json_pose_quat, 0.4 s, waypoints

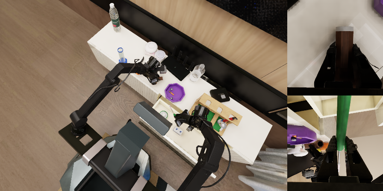R 392 -90 218, -2 65 -76, -98 12 13, 10. L 549 164 182, 41 -40 -82, -70 -72 0, 24. Camera 120 -45 1140, 25 21 -94, 64 -77 0
{"right": {"position": [0.392, -0.090, 0.218], "rotation": [0.217, -0.605, 0.716, 0.271], "gripper": 0.010}, "left": {"position": [0.549, 0.164, 0.182], "rotation": [0.113, 0.883, -0.359, 0.280], "gripper": 0.024}}

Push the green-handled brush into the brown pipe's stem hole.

{"right": {"rotation": [0.216, -0.606, 0.716, 0.270], "gripper": 0.000}, "left": {"position": [0.547, 0.164, 0.176], "rotation": [0.114, 0.883, -0.360, 0.279], "gripper": 0.045}}
